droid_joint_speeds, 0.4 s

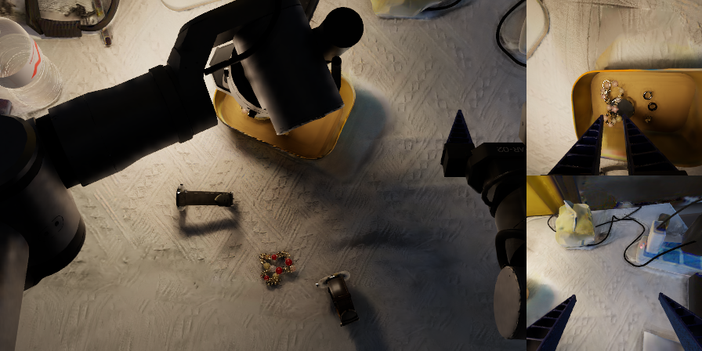R joints 2 -9 1 -120 -13 56 -95, 439 -223 91, 81 11 -58, 14 -99 0, 103. L joints -67 23 -58 -69 49 87 48, 437 71 47, 17 9 -98, -27 -95 -14, 27. Camera 184 28 1011, 16 2 -99, 14 -99 0

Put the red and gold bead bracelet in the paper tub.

[0.00, 0.00, 0.00, 0.00, 0.00, 0.00, 0.00, 0.00, 0.13, 0.37, 0.00, -1.08, 0.17, 0.19, 0.23, 0.63]
